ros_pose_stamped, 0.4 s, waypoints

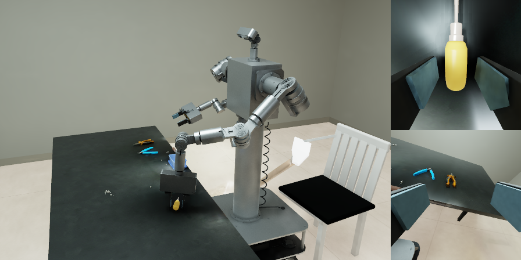R 310 -410 126, 93 -1 -37, 9 -96 27, 82. L 562 394 22, 8 -3 -100, -91 41 -8, 47. Camera 943 1679 854, -32 -88 -34, -94 34 0
right_pose: {position: {x: 0.3099, y: -0.4103, z: 0.1261}, orientation: {x: 0.819, y: 0.116, z: 0.555, w: 0.086}}
right_gripper: {position: 0.0820}
left_pose: {position: {x: 0.5622, y: 0.3944, z: 0.0222}, orientation: {x: -0.542, y: 0.839, z: -0.035, w: 0.023}}
left_gripper: {position: 0.0470}

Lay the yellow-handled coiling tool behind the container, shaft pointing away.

right_pose: {position: {x: 0.3089, y: -0.4104, z: 0.1240}, orientation: {x: 0.819, y: 0.116, z: 0.555, w: 0.085}}
left_pose: {position: {x: 0.5615, y: 0.3942, z: 0.0180}, orientation: {x: -0.541, y: 0.840, z: -0.035, w: 0.024}}
left_gripper: {position: 0.0456}
